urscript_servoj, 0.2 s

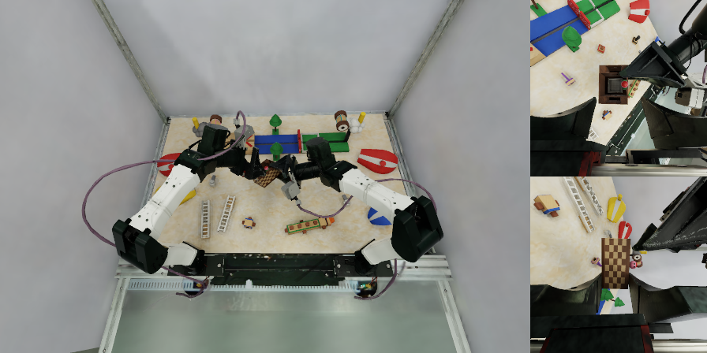R joints 34 83 59 -14 -48 -100, 288 9 217, 2 92 -39, 36 36 86, 48. L joints -26 77 74 -40 32 -8, 278 76 254, 34 -75 -57, -63 -63 45, 89. Camera -156 12 972, 49 4 -87, 1 -100 -4
servoj([0.5901, 1.4410, 1.0294, -0.2396, -0.8445, -1.7518]) # right
rq_move(118) # right
servoj([-0.4518, 1.3405, 1.2933, -0.7014, 0.5506, -0.1312]) # left
rq_move(2) # left

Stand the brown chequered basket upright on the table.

servoj([0.5879, 1.4282, 1.0487, -0.2225, -0.8759, -1.7634]) # right
rq_move(245) # right
rq_move(1) # left
